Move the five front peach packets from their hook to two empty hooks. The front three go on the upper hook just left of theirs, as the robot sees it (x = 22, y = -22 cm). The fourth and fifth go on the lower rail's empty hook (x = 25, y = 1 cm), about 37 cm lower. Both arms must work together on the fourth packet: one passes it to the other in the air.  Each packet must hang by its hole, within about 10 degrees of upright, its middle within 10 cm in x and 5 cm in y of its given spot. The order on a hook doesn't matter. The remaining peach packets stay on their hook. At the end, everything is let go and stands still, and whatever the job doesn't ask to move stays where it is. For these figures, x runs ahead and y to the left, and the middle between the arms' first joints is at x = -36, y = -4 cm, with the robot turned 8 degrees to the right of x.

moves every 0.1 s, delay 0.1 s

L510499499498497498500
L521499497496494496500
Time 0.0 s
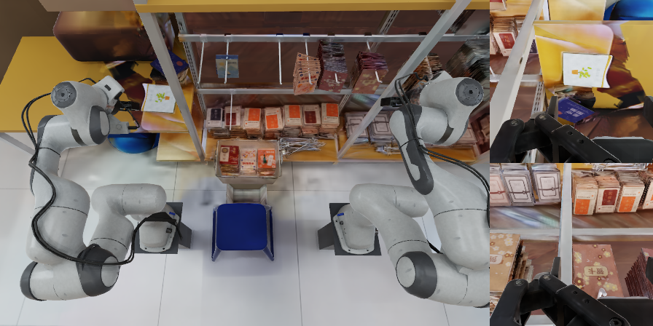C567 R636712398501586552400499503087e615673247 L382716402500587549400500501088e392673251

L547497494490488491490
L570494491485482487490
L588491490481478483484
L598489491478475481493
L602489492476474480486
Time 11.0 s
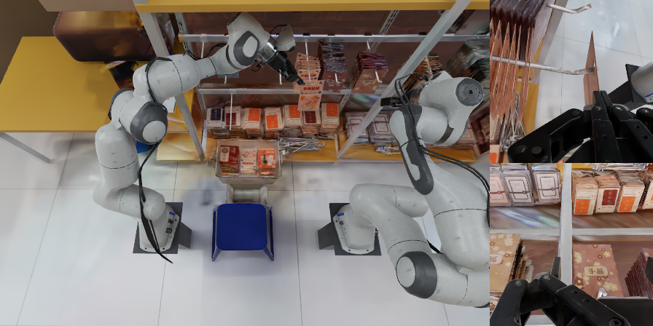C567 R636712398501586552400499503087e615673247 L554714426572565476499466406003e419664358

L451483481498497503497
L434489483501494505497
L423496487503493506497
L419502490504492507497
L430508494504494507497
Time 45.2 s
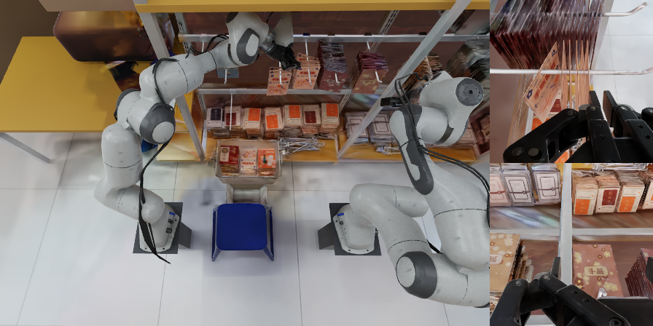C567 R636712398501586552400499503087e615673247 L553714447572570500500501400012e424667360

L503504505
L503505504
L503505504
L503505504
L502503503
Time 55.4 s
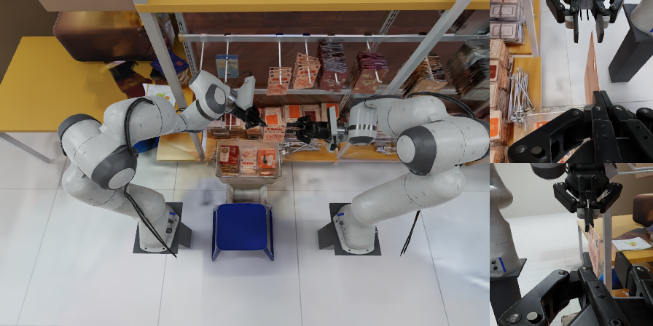C567 R539746394400499510509509599030e618646323 L517744396571569486489491401003e407646321

R489505503500501497500
R495506504500501497500
R500506503500501497500
R501505503500501497500
R501505503500501497500
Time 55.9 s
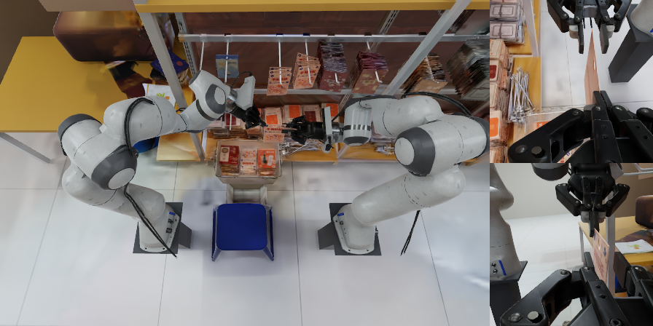C567 R535746393400498509509509599028e617646323 L517744396571569486489491401003e407646321

R501505503500501497500
R501504502
R500502501
hold
hold
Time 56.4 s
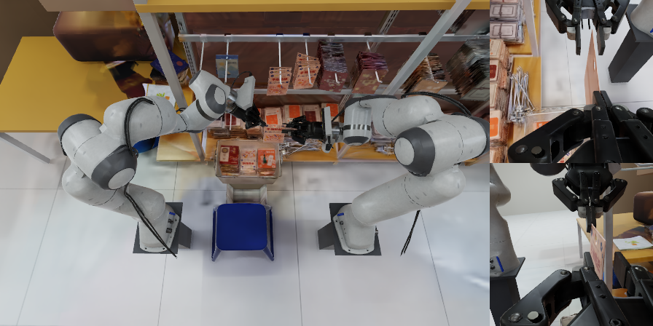C567 R535747394400501510510509599028e617646323 L517744396571569486489491401003e407646321

hold
hold
R500499499500500500471
R500499499500500500471
R500499499500500500475
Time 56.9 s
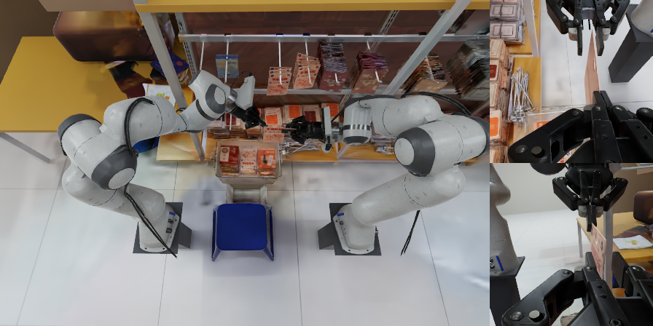C567 R535747394400501510510509599019e617646323 L517744396571569486489491401003e407646321

R500499499500500500485
R500499500500500500495
hold
hold
hold
L500501500500500500514
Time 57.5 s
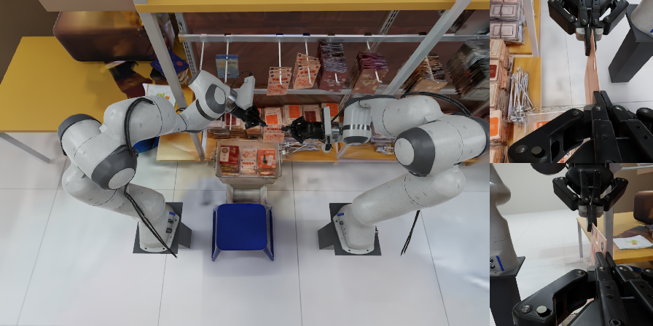C567 R535747394400501510510509599003e617646323 L517744396571569486489491401003e407646321

L500500500500500500508
L497498500500500500508
L494495501
R497505500499501500496 L490483504
R493512501498502500496 L487472507
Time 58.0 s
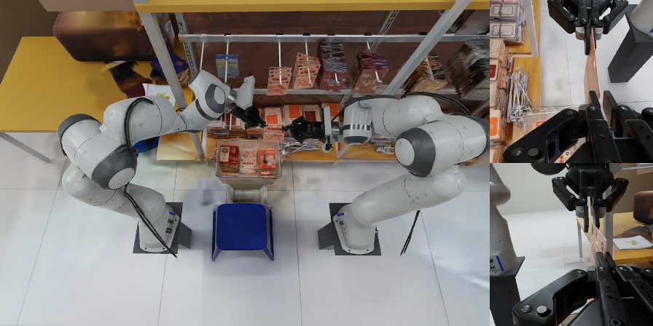C567 R535747394401501510510509599003e617646324 L517744396571569486489490401012e407646321

R484528503496503500496 L493453512
R476544504494504500496 L501438515
R469559506493505499497 L516431522503498500500
R464568510493505499497 L527431528504496499500
R456571517493505499497 L539440537506494499500
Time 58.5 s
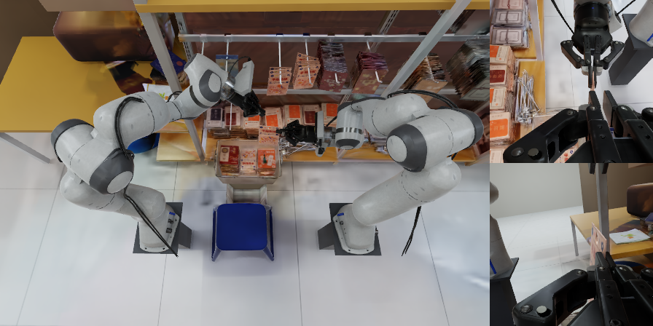C567 R528755395401502516516514598003e612649330 L517727402571570487490492401012e406646318

R450571523492505499497 L547450544506493499500
R443570529492504499497 L552466554506494499500
R439569532492504499497 L554478563504495499500
R437568534492504499497 L552490571502497498500
R437568535492504499497 L551497576500498497500
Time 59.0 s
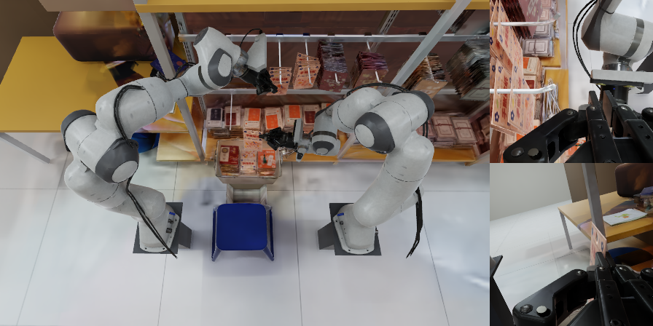C567 R510775401403506522523524594003e597659349 L528710417570572497497499400012e409648328

R441566536492503500497 L551501577500499497500
R446563537493503500497 L552503576500499497500
R456558540495502500497 L554504562500499497500
R463554541496501500497 L556504548499500497500
R474548539 L552507528
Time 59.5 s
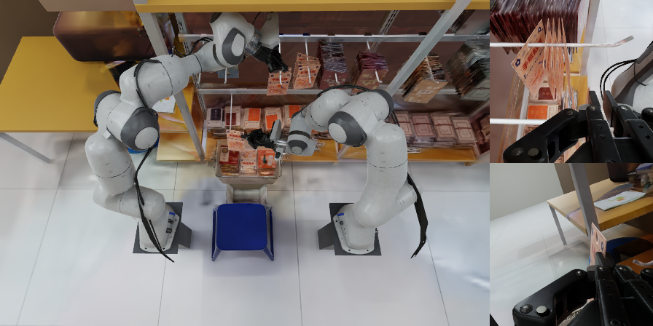C567 R489792411404509525527530592003e584675362 L540711442570571500499500400012e416659352

R481543535 L547508515
R489536526 L535508507
R495530518 L524507503
R499524510 L515503502
R502519505 L509501502
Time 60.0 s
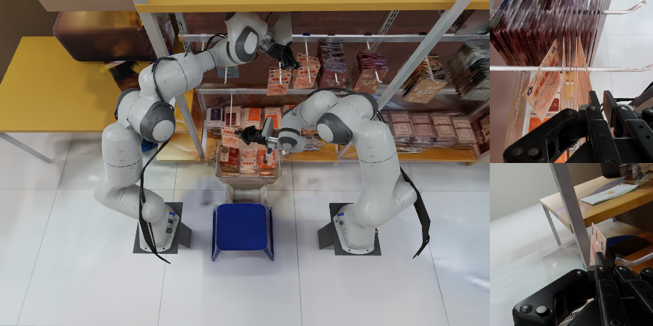C567 R482801421404509527528532591003e580686368 L552715448572570498498499400012e424668361

R503516503 L507499501
R504514501 L507500500
R504514500 L507500500
R505514500 L507501499
R504513499 L506501499
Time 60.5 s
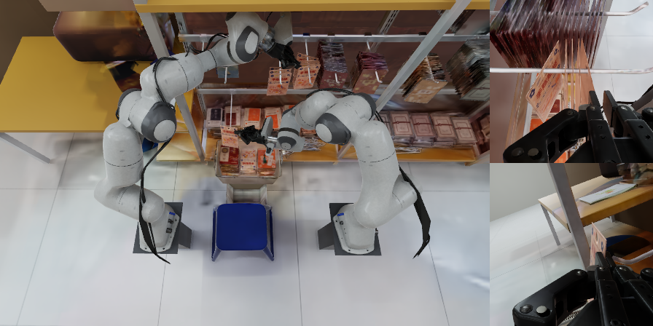C567 R482803422404509527528532591003e579688369 L553714448572570498498499400012e424669362

R503509500 L505501499
R501504500 L502501501
hold
R499496500 L499500502
R500496500
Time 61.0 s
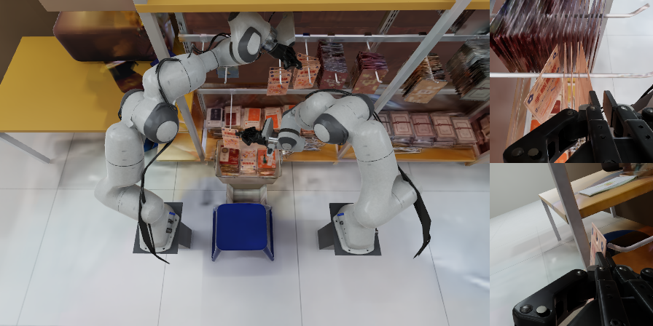C567 R483806422404510525527532591003e579691370 L554715448572570498498500400012e426670362

R500496499
R501497499
R501497499
R501497499
R501498499
R501498499
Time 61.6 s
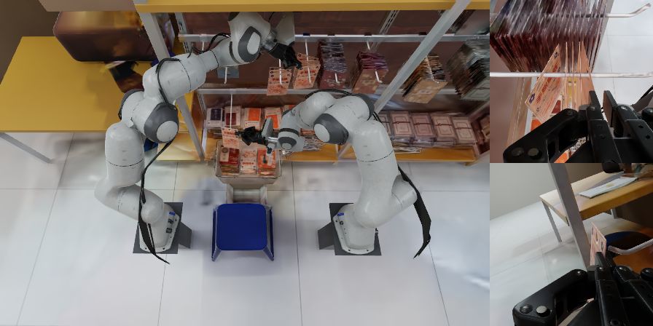C567 R482806423404509525527532591003e579691370 L554715448572570499498500400012e426670362

R501499499
R502499499
R502500499 L500501499
R502501500 L500503499
R502505503 L500506499
R502507506 L500510498499500501500
R501511509 L500511498
R501515512 L501511498
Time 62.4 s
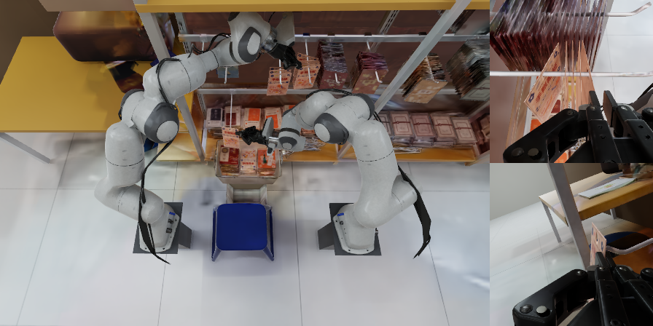C567 R483806423404509525527532591003e579691370 L554716448571570498498499400012e426670362

R499518515 L501509498
R497520517 L501506498
R496520518 L500504498
R496522520 L500503498
R498521525501501500496 L500503498
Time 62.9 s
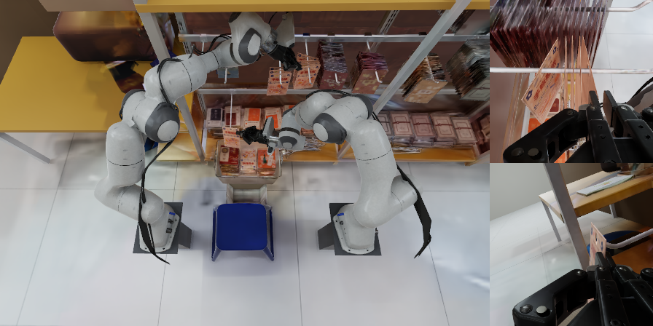C567 R484809426403509525526532591003e579694372 L554717448571570497498498400012e426671363

R500519528 L500503498
R499516530505502499496 L500502499
R499512532509503498496
R499509536515505497496
R499507540520506497496
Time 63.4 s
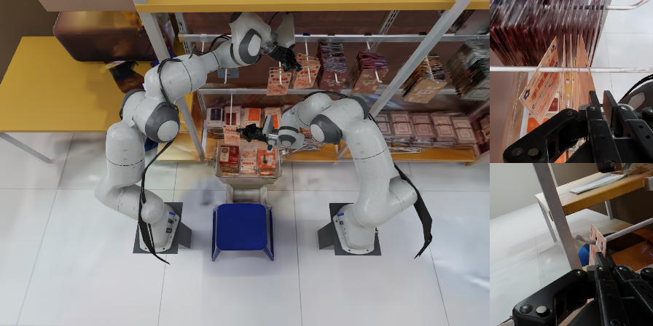C567 R484813432404508526527529592003e578700374 L554718448571571497498498400012e426671363

R499506540521507496496
R499507539522508497496
R499507532518507497496
R498507526515506498496
R498507519510505498496
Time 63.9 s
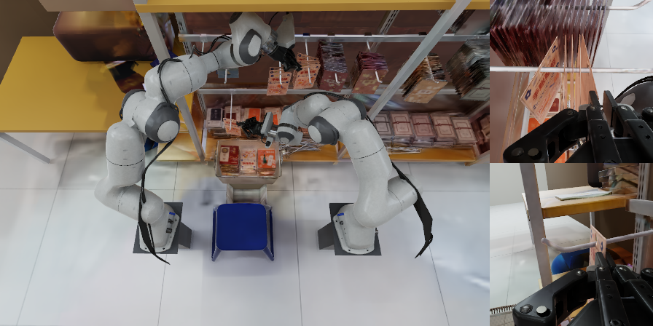C567 R484814443405504532532508594003e578705376 L554718448571570498499498400012e426671363

R498507513507504499496
R498507509505503499496
R498506508504502499496
R497506507503502499496
R497506507503502499496
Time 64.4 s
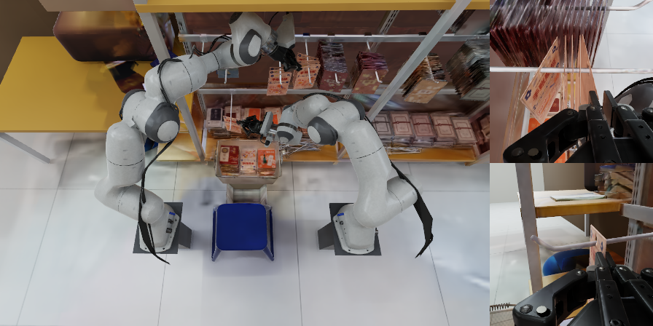C567 R484814445406503534534503594003e578707376 L554718448571570498499498400012e426670363

R497506505502502499496
R497505503
R497503500
R498501500
hold
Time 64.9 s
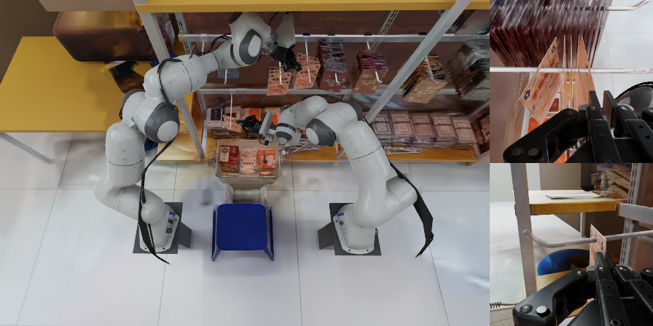C567 R483815447407503535536500593003e577709376 L554718448571570498498498400012e426670362

hold
hold
hold
L500500500499500500488
L500500500499500500488
L500500500499500500490
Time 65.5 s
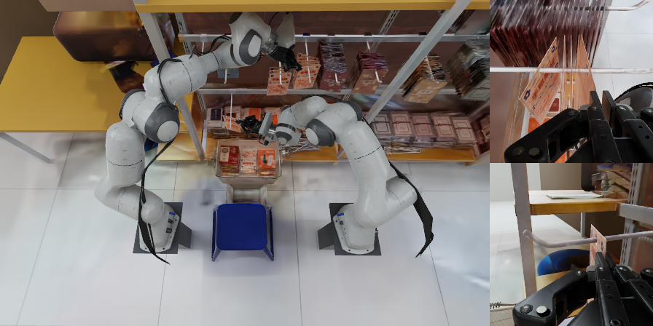C567 R483815447407503535535500594003e577709376 L554718448571570498499499400007e426670362

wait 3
L500500499
L499499499500500500497
L498498495
L497497491501500499497
L496497483
L496497476
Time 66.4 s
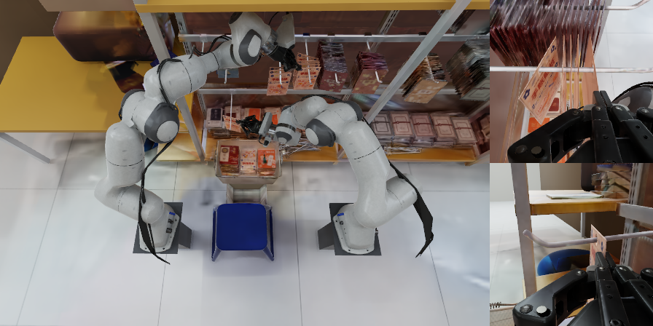C567 R483815447407503535535500594003e577709376 L554718447571571498499499400003e426669362

R501500499500500500514 L496497469
R501500499500500500509 L496497466
R504500498500500500507 L496497466497500498497
R507498496 L495498468493500499497
R515497491 L496497472488500499497
